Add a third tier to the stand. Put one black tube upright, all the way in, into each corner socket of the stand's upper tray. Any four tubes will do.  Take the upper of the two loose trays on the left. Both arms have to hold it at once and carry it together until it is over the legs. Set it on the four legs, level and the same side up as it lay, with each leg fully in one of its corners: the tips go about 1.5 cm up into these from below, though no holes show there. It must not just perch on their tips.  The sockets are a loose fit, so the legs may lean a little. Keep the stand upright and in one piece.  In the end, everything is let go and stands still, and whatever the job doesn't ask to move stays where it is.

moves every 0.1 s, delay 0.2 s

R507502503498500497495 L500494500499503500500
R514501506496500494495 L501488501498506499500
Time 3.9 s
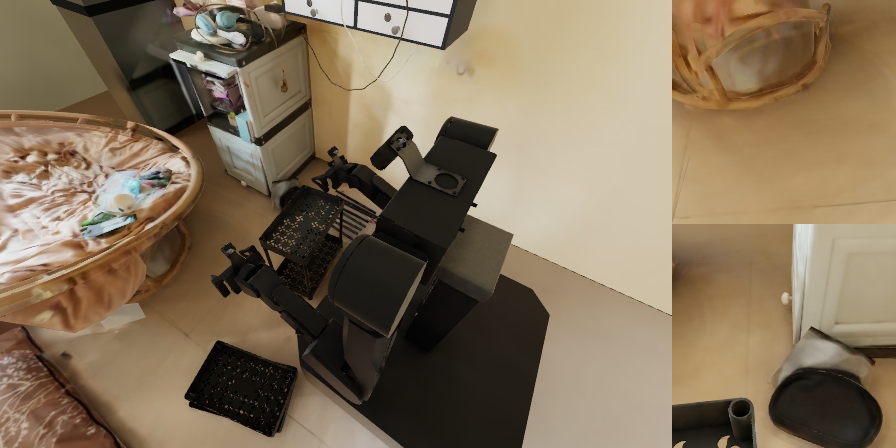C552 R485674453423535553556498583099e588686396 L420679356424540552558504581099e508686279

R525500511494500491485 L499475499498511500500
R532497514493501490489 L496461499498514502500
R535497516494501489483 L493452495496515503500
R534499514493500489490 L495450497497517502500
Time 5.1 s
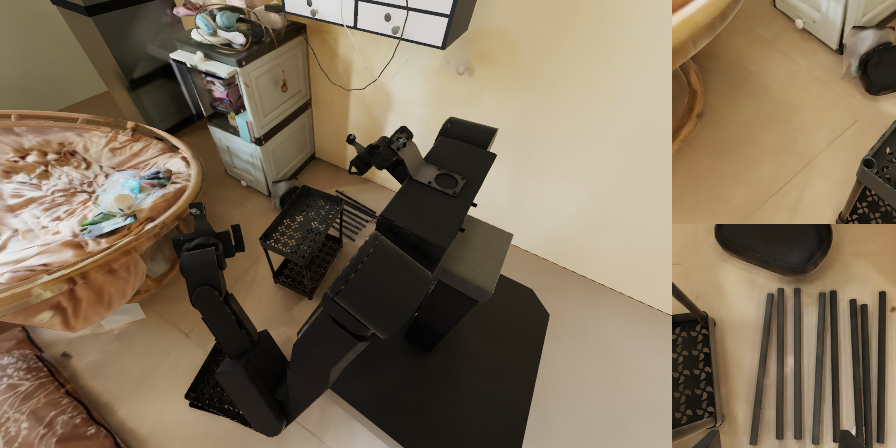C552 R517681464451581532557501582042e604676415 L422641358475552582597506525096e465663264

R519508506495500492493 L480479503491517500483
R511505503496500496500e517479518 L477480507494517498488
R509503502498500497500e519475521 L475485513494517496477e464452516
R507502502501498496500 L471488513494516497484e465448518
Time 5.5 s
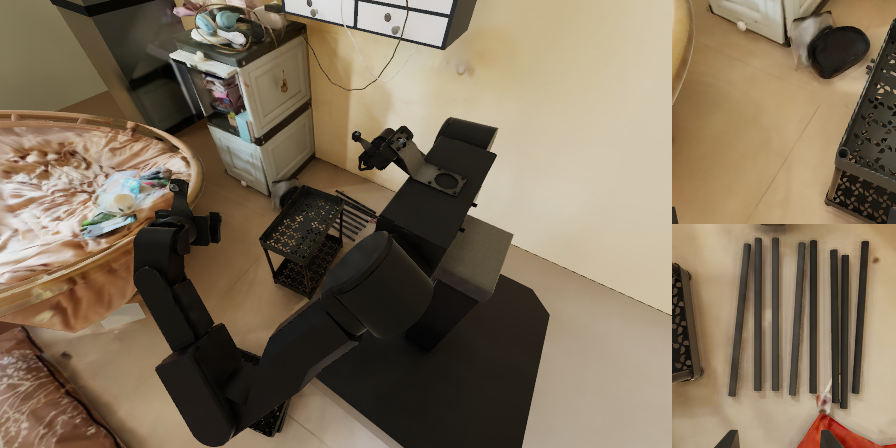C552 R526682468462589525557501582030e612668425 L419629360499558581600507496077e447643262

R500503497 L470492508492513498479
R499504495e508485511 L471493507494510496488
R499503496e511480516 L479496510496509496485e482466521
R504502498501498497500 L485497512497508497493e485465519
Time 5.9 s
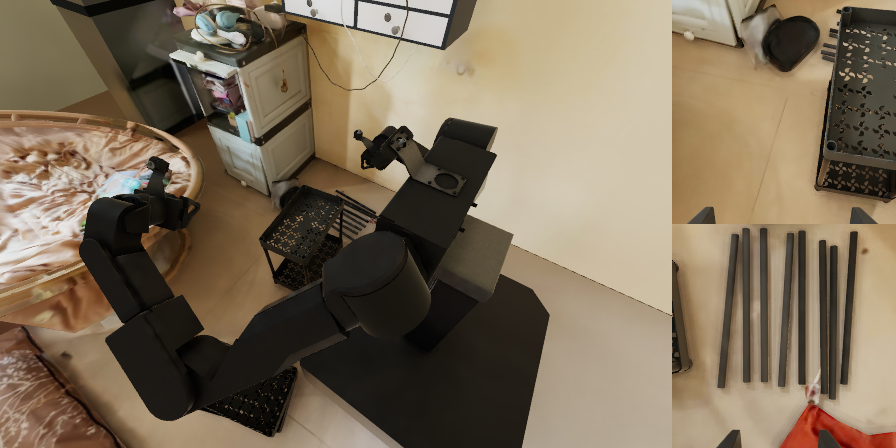C552 R527682469463590526557500582030e616661430 L412622364520563575595504470048e435627270

R500500497 L488500505496505499493
R499501495e506485511 L488500503497502499500
R499500496e506485511 L495501503498502498500e496487505
R503499496501497498500 L499502504e497489502
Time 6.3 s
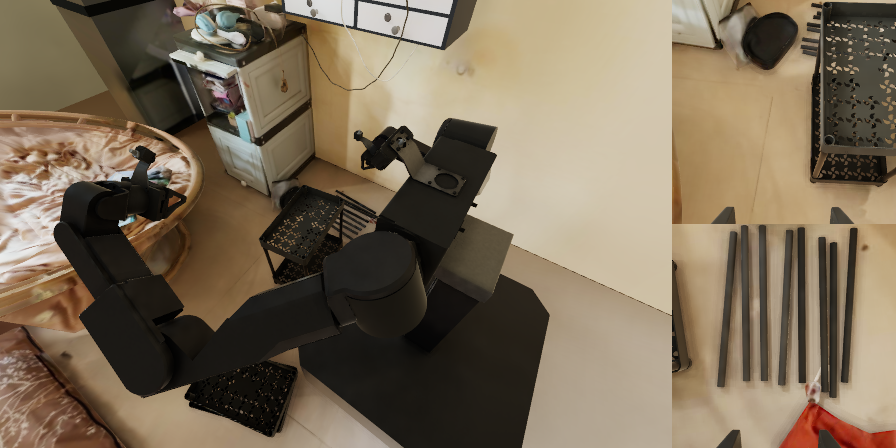C552 R528683470464590526558500581030e618656434 L407619366529565570592502460035e430616276

R499498497
R498499496 L498501499
R499499496 L498502498
R499499496 L498501498
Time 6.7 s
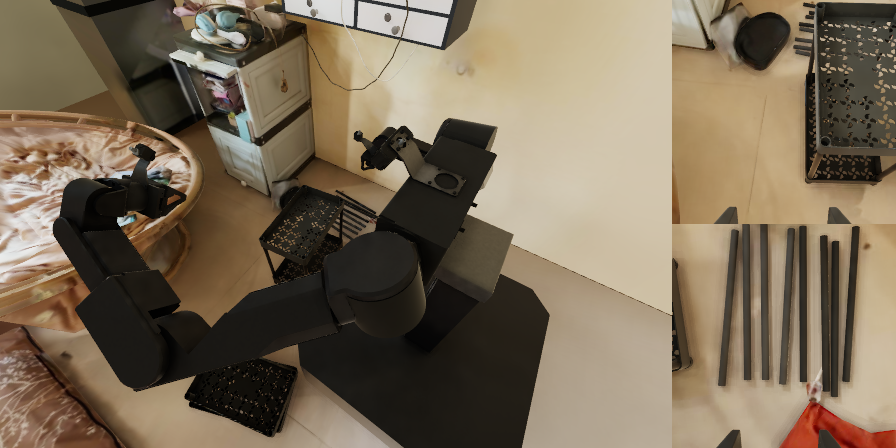C552 R528683470465590525557499582030e620652437 L407620368532565569591500458034e429613278

R499499496 L498501498
R499499496 L498501498
R499499496 L498501499
R499499496 L498501499
R499499497 L498500498
R499499498 L498500499
L498500499
L498500499
L498500499
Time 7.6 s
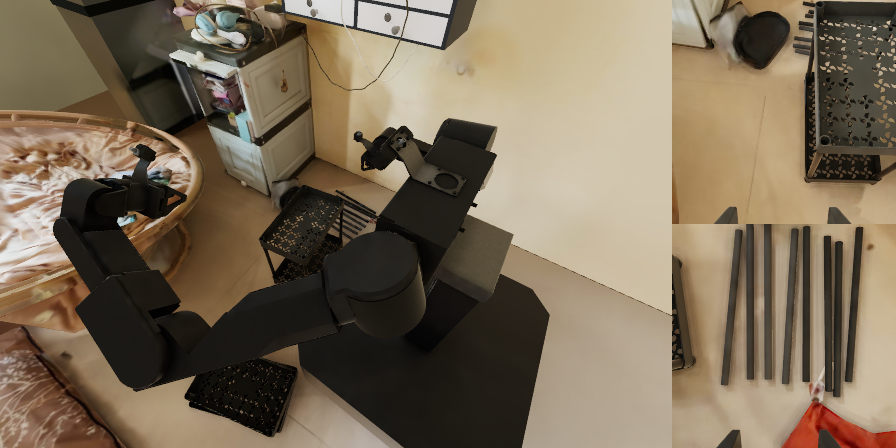C552 R528683469465590525557499582030e620652437 L407620368532565569591500458034e429613278

L498500499
L498500499
hold
hold
hold
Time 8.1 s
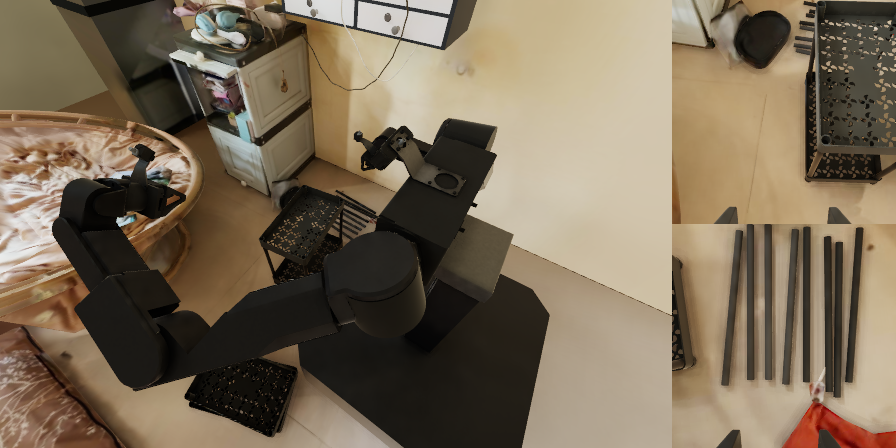C552 R528683469465590525557499582030e620653437 L407620368532565569591500458034e429613278

hold
R498509500498500499500 L501504499
R496517500497500498500 L502507499
R494533500495501496500e490499509 L502507499
R492545502493502494500e485500511 L502507500e500488492
R492553503492501491500 L502505500e499482492
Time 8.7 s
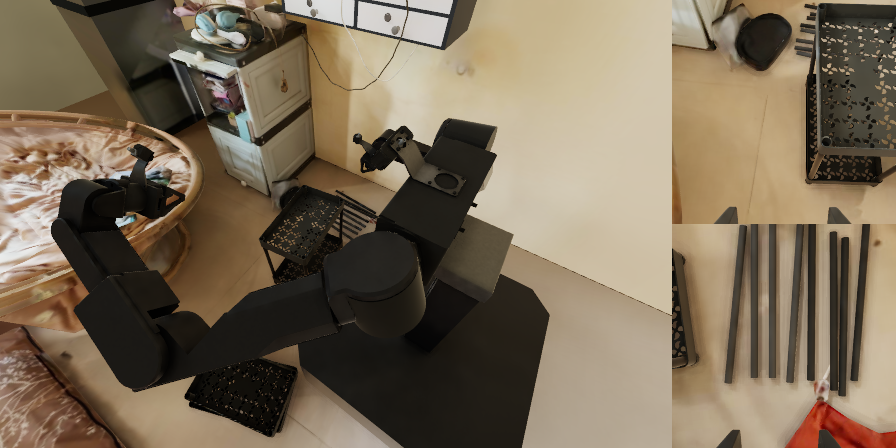C552 R527687468465591523557501582030e619654436 L406620368532565569591500459034e429613277

R491556508492503492500 L499505496496500502500
R488561503491503492500
R488563499491503491500 L502502501
R487561499492502492500 L502503501e500487496
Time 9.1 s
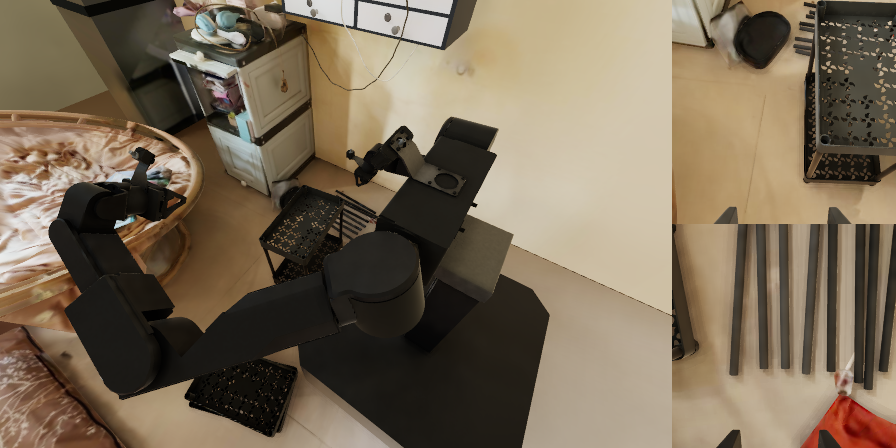C552 R524706467473595513558505581030e612657438 L406621367532565569591499459034e429608275

R486559497492502492500e463514503 L502502501e500484496
R485559492492503491500e461515501 L498503497497499502500
R483556488493502491500 L499502499
R481555485493502493500 L501503500
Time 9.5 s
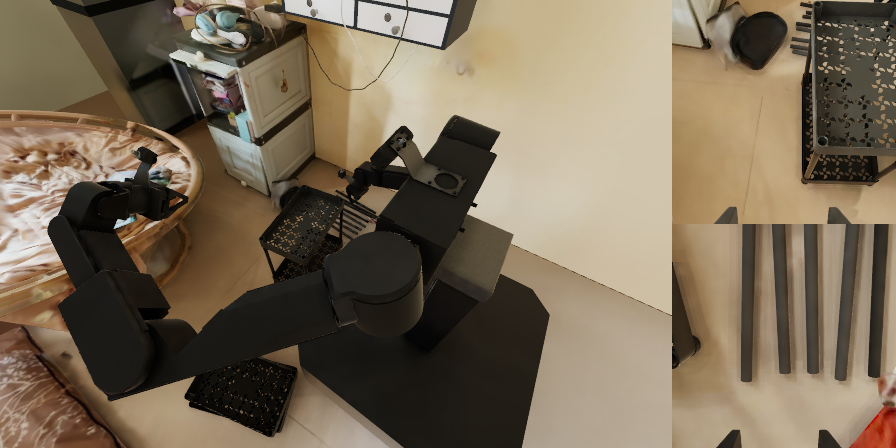C552 R518729463482598502560509579030e599665437 L407621368532565569591499458034e429605275

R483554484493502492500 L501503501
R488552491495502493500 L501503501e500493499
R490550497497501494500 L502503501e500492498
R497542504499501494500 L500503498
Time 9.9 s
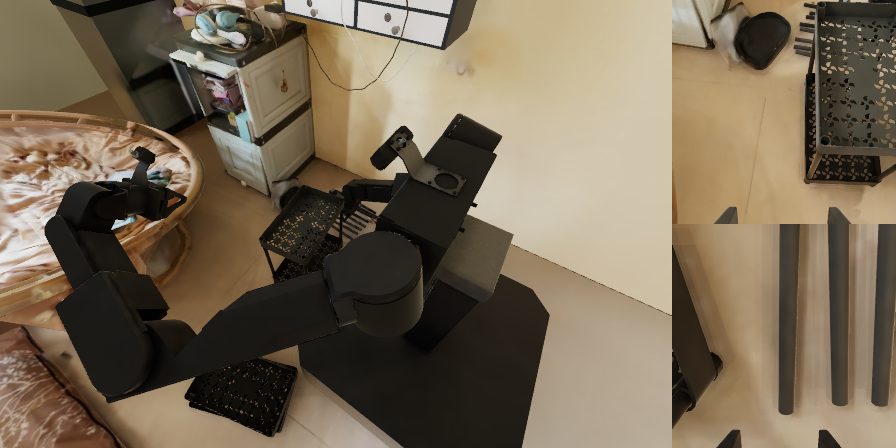C552 R510749455488599492562513577030e584671434 L407621368532564570591499459034e429604274

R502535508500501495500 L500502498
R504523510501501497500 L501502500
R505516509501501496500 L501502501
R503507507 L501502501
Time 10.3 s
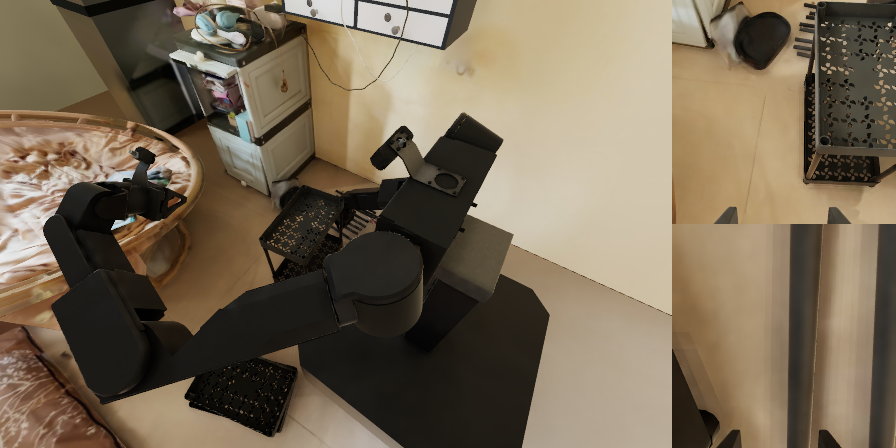C552 R507764454491599490563514576029e571673433 L407621368532565569591499459034e429602274

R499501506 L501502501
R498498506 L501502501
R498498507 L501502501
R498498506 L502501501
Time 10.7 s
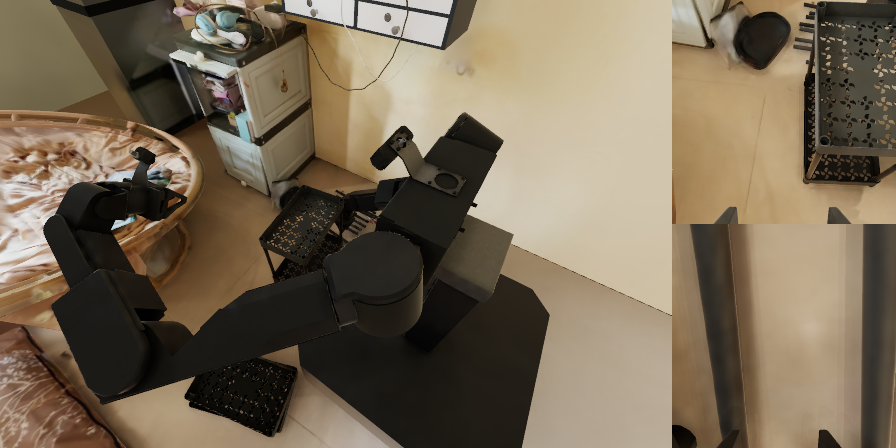C552 R508767454493599489564513576029e568673433 L407621368532565569591499459034e429602274

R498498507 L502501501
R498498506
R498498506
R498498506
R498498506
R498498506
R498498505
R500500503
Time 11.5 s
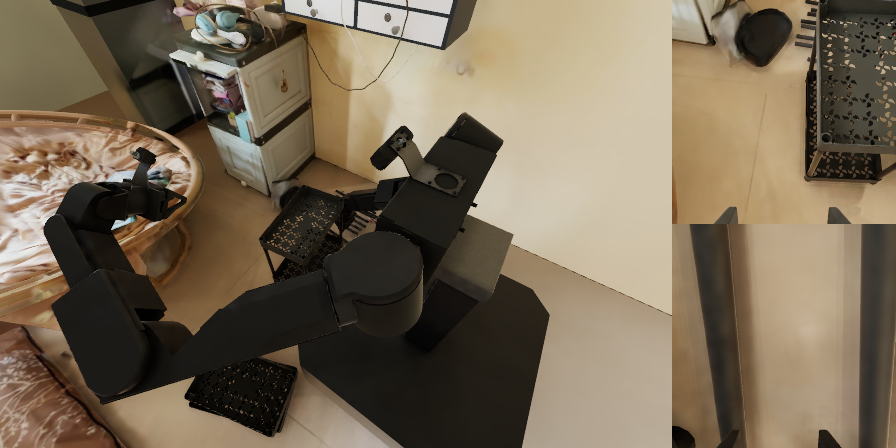C552 R508767455493599490564512576029e568673433 L406622367531565569591499459034e429602274

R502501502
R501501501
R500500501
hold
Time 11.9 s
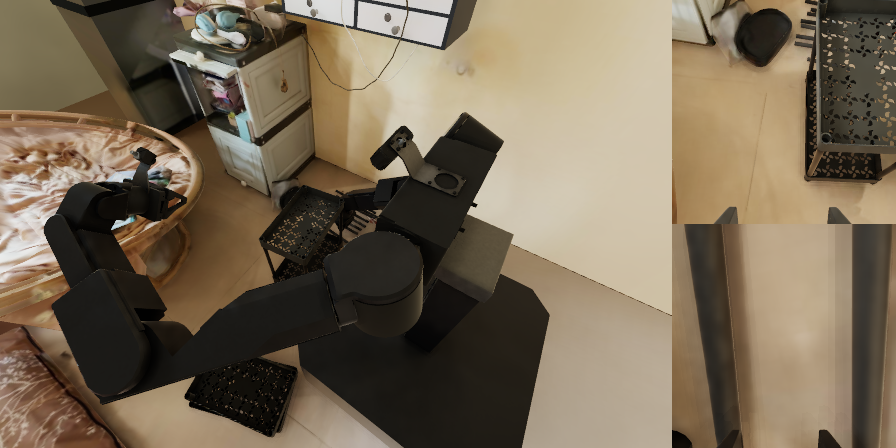C552 R508767456494599490564511576029e567672433 L407622367531565569591499459034e429602274

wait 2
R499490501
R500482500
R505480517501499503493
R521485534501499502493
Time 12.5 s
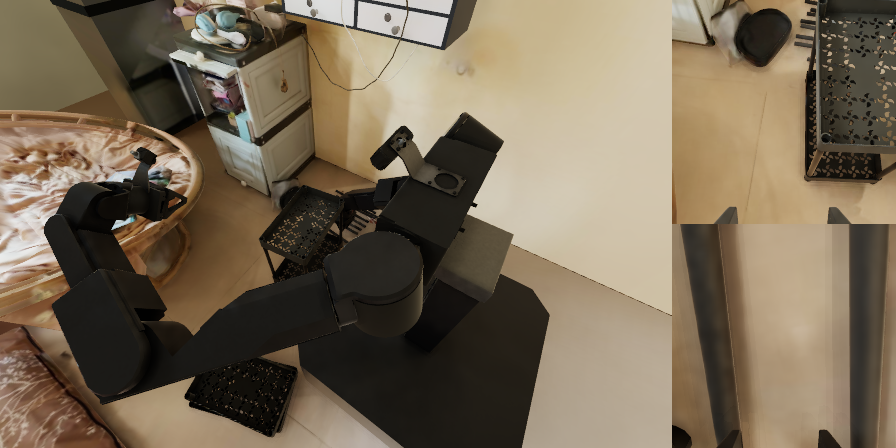C552 R507765456495599490564511576029e568672434 L407622368531565569591499459034e429602274

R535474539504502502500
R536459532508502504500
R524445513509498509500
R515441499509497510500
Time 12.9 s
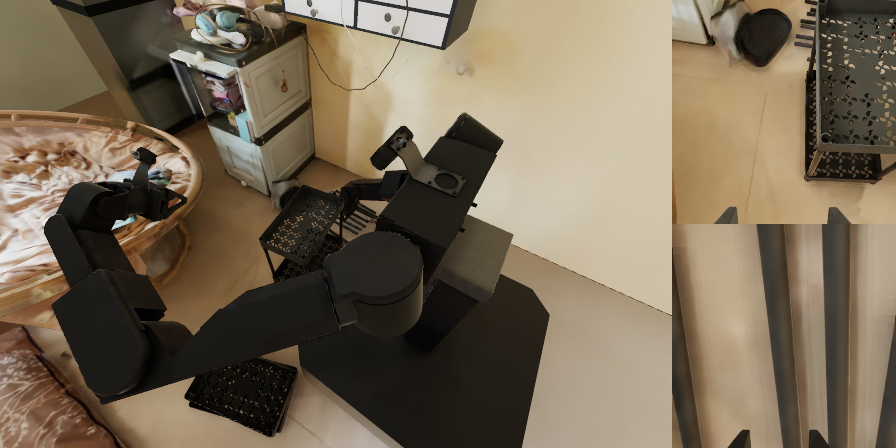C552 R514756467492600495563509577022e577668438 L407622368531565569591499459034e429602274

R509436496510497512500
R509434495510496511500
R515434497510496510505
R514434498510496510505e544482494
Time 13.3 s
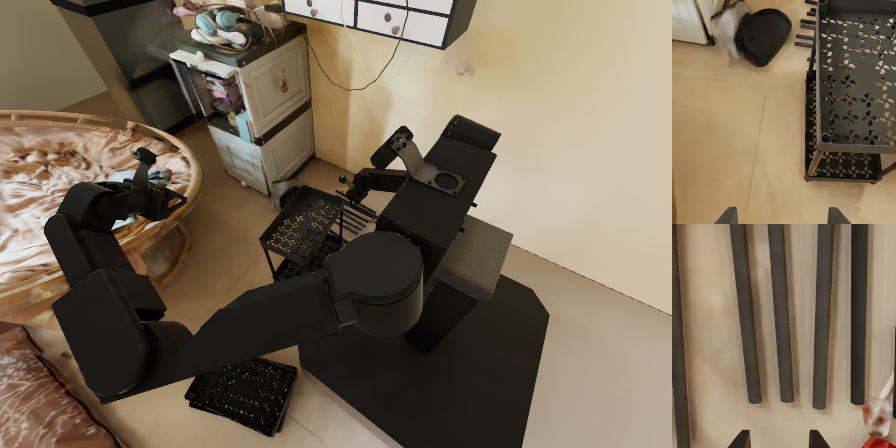C552 R521735470482598508561505579022e599664438 L407622368531565569591499459034e429602274

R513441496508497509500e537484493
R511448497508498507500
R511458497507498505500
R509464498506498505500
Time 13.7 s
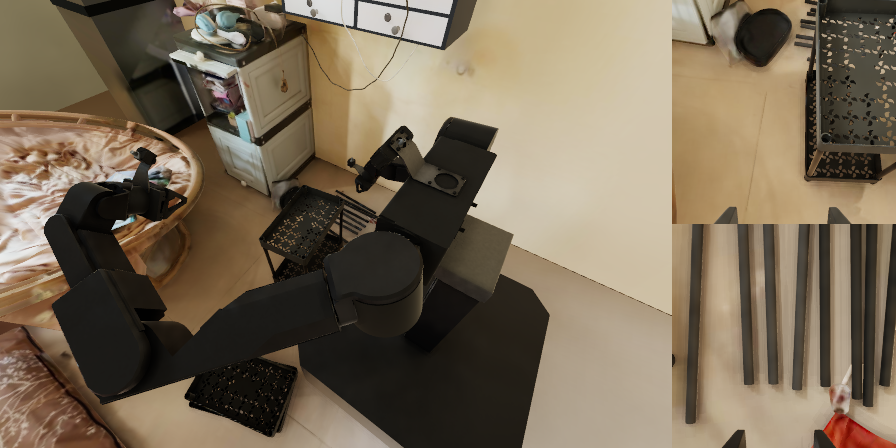C552 R526713470470594518558503581026e613657437 L407622368531565569591499459034e429602274

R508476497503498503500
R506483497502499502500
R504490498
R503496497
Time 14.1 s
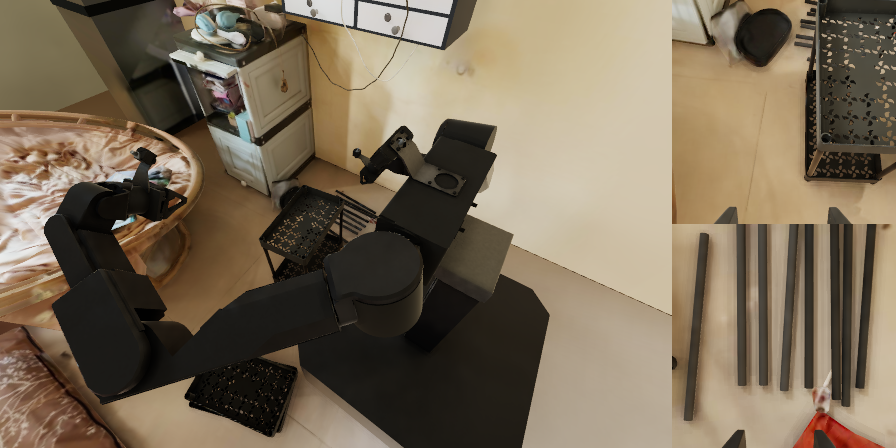C552 R529702470465591524557500582026e620653436 L407622368531565569591499459034e429602274

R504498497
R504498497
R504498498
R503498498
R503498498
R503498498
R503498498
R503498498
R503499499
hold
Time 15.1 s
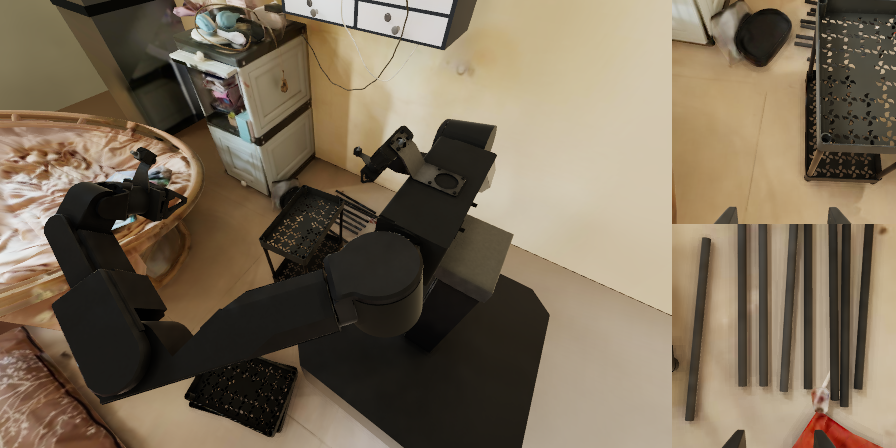C552 R529700469465590525557500582026e621652436 L407622368531565569591499459034e429602274

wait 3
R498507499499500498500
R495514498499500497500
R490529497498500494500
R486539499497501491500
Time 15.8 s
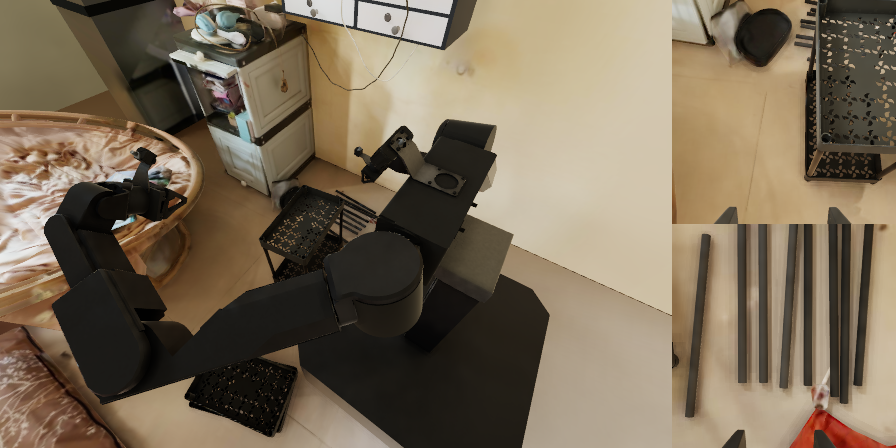C552 R530701469466591524556499583026e620652436 L407622368531565569591499459034e429602274

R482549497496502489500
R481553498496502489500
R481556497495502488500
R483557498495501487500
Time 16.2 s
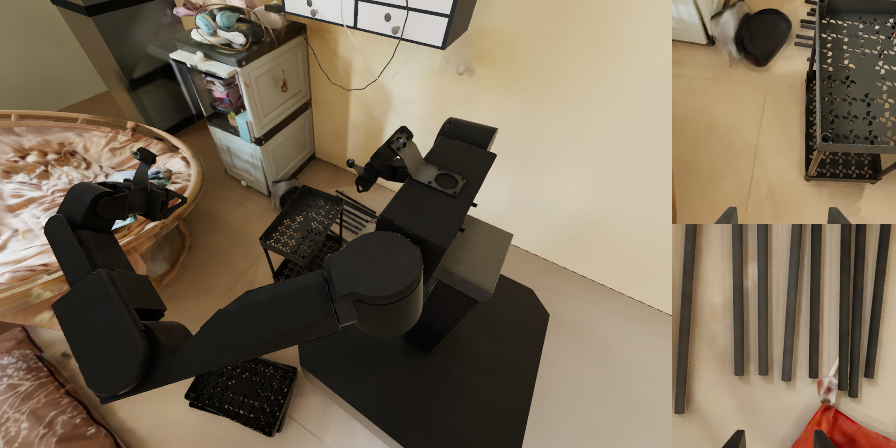C552 R525715467476595521556496582026e611658437 L407622368531565569591499459034e429602274

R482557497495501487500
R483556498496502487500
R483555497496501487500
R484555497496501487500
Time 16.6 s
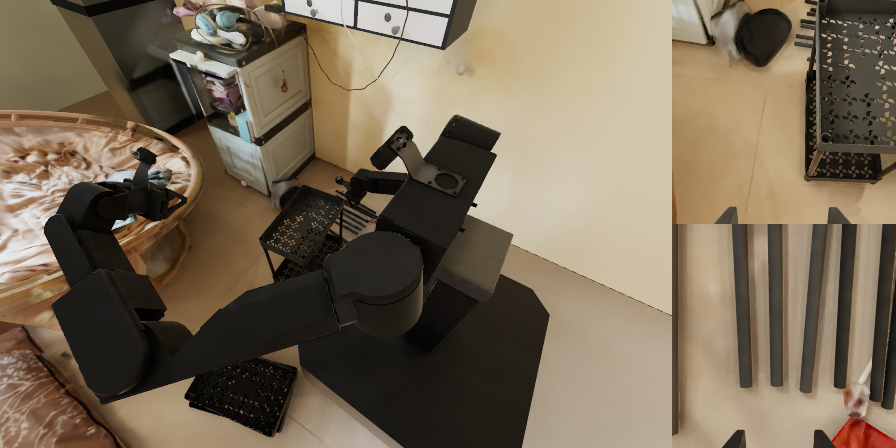C552 R519735466492598515557492582026e594666437 L407622368531565569591499459034e429602274

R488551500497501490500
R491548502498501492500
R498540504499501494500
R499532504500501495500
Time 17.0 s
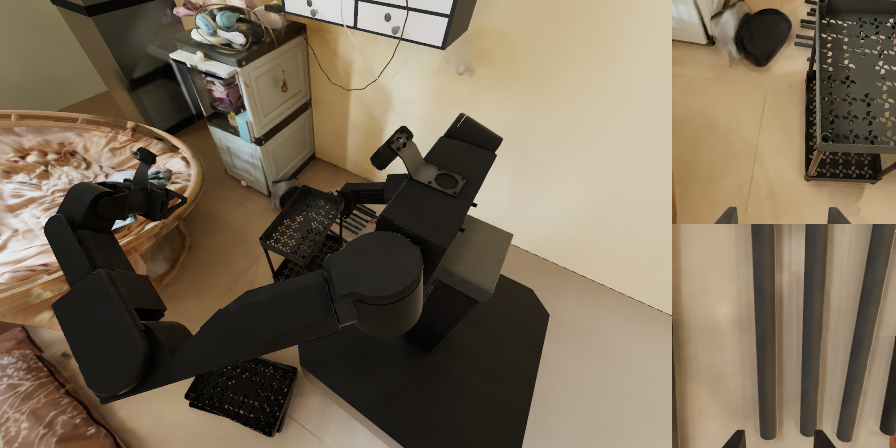C552 R512755464503599510556490582026e576671436 L407622368531565569591499459034e429602274

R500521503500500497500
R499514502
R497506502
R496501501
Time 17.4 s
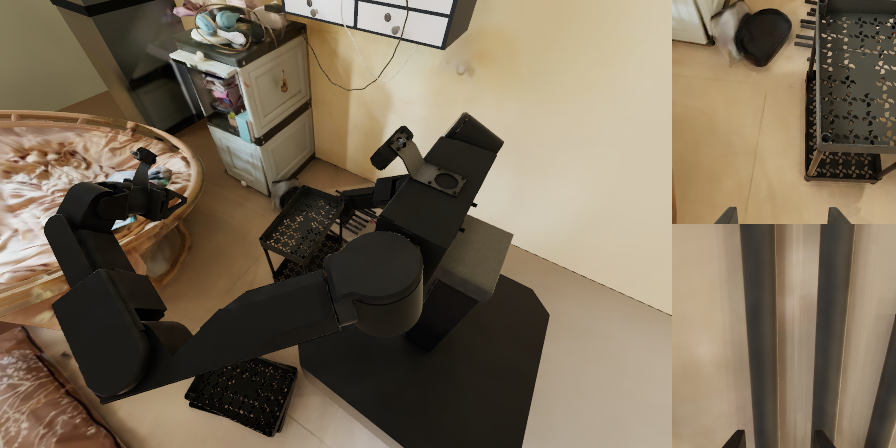C552 R512766465507599509556489582026e566671435 L407622368531565569591499459034e429602274

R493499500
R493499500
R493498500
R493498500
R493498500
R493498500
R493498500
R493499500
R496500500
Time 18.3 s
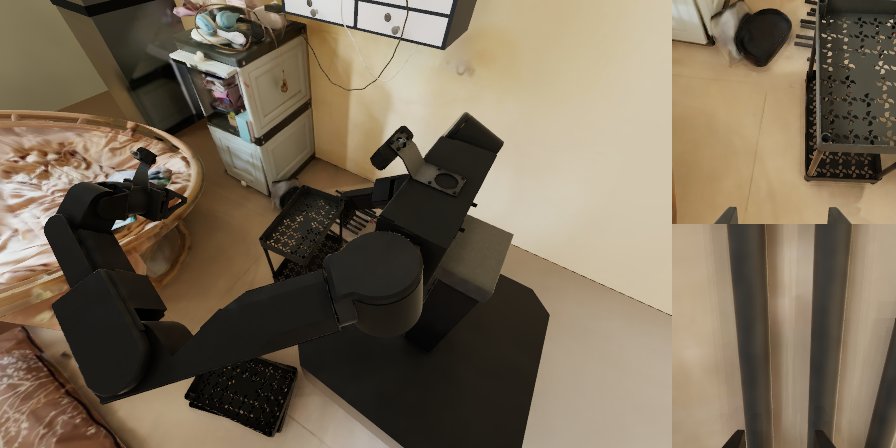C552 R513767465507599509556488582026e565671435 L407622368531565569591499459034e429602274

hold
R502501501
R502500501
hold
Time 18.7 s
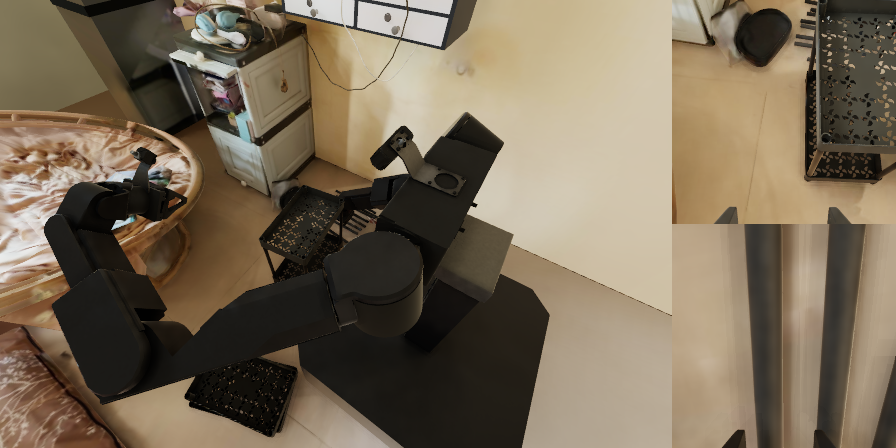C552 R511767465507599510556488582026e564671435 L407622368531565569591499459034e429602274

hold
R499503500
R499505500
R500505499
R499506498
